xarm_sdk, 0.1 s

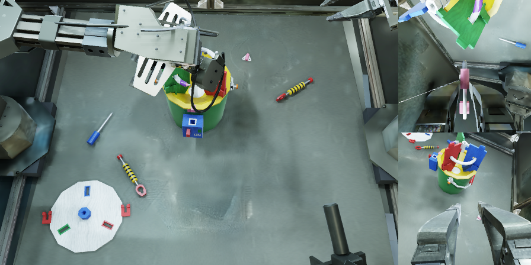R 139 -219 309, -9 84 -53, 91 28 30, 22. L 73 128 271, 53 43 -73, -84 38 -38, 13. Camera -374 3 836, 44 2 -90, 3 -100 -1
right.set_servo_cartesian([138.7, -219.1, 309.4, 150.4, -52.5, 131.4])
right.set_gripper_position(291)
left.set_servo_cartesian([73.1, 128.2, 270.6, -152.3, 34.1, -98.1])
left.set_gripper_position(174)

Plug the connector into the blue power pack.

right.set_servo_cartesian([138.6, -219.1, 309.3, 150.6, -52.5, 131.3])
right.set_gripper_position(289)
left.set_servo_cartesian([63.0, 114.6, 291.0, -151.0, 38.4, -106.4])
left.set_gripper_position(0)
